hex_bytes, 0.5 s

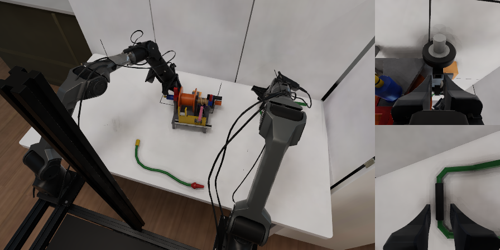R 344 755 657, 13 86 49, 83 18 -54, 31. L -39 713 683, 50 86 -7, 16 -1 99, 18. Camera 799, 0 82 57, 100 0 0

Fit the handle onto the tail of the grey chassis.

7F580291C80A80B803AC6800800800800800800FFF
